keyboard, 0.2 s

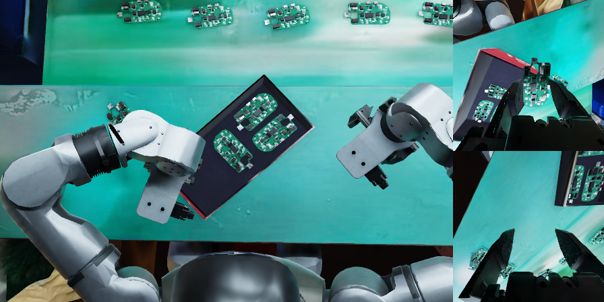R 199 717 70, -13 99 -11, -64 0 77, 65. L -130 726 20, -26 96 -14, -92 -20 34, 43. Camera 849, -4 100 8, 100 4 0

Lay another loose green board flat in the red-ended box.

L> d17 e7 j1 x11
